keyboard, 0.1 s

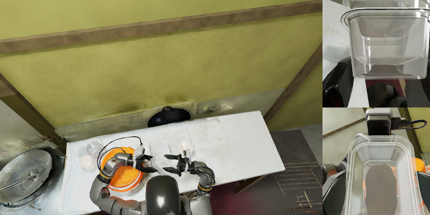R 0 897 308, -97 -20 10, 2 40 92, 70. L -47 913 302, 98 19 -10, -2 -39 -92, 59. Camera 1187, -2 82 57, 100 2 0

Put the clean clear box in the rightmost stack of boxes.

R> x4 L> x5
